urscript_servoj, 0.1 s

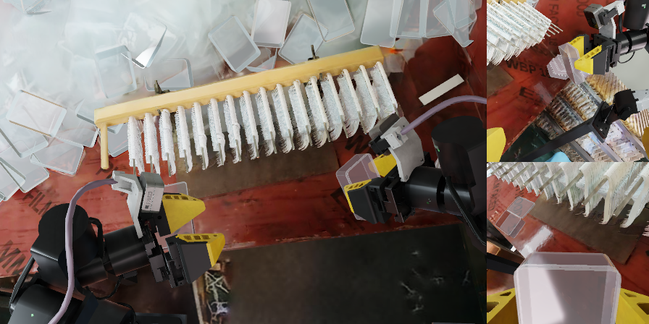R joints 29 64 43 -23 -28 3, 232 -86 174, 31 73 -61, 70 -61 -37, 58. L joints -17 23 26 -23 48 -27, 150 135 233, 39 -89 -23, -62 -44 65, 93. Camera -4 -4 933, 32 12 -94, 4 -99 -12
servoj([0.5132, 1.1120, 0.7441, -0.4021, -0.4963, 0.0525]) # right
rq_move(97) # right
servoj([-0.2982, 0.4030, 0.4524, -0.4010, 0.8351, -0.4731]) # left
rq_move(2) # left

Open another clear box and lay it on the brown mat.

servoj([0.6253, 1.0901, 0.6266, -0.0168, -0.5933, 0.6251]) # right
rq_move(132) # right
servoj([-0.2775, 0.4120, 0.4247, -0.2762, 0.9269, -0.8275]) # left
rq_move(1) # left
